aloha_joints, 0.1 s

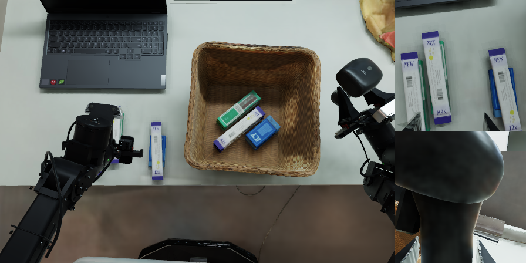R joints -16 111 54 75 -48 13, 496 -295 224, 81 57 17, 58 -82 0, 46. L joints -17 86 71 -46 -7 -9, 362 228 143, 48 -3 -88, -7 -100 0, 51. Camera 214 24 914, 23 1 -97, 6 -100 0
[-0.295, 1.505, 1.237, -0.799, -0.116, -0.153, 0.58, -0.276, 1.937, 0.946, 1.306, -0.844, 0.221, 0.53]

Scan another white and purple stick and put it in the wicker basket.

[-0.159, 1.457, 1.014, -0.592, -0.086, -0.105, 0.57, -0.276, 1.937, 0.946, 1.306, -0.844, 0.221, 0.01]
